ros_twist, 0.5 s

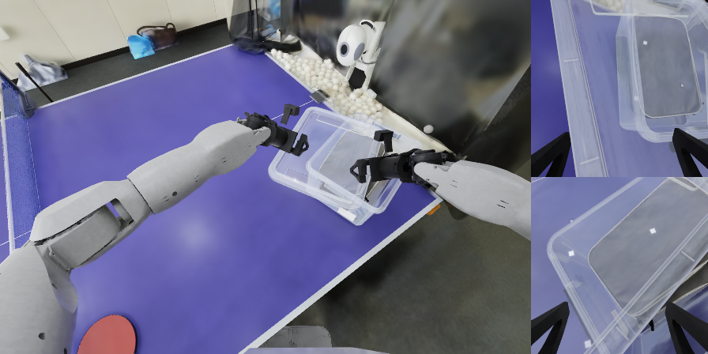R 585 -254 259, 55 26 -79, 25 -96 -14, 90. L 690 -42 258, 38 -61 -70, -65 -71 26, 90. Base. Head 0 56. Camera 159 59 859, 55 0 -84, 0 -100 0

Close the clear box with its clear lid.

right_twist: {linear: {x: 0.002, y: -0.117, z: -0.013}, angular: {x: 0.01, y: 0.01, z: -0.19}}
right_gripper: {position: 0.089}
left_twist: {linear: {x: 0.046, y: -0.140, z: -0.004}, angular: {x: -0.03, y: 0.02, z: -0.19}}
left_gripper: {position: 0.089}
cmd_vel: {linear: {x: 0.000, y: 0.000}, angular: {z: 0.000}}
head: {pan: 0.00, tilt: 0.00}
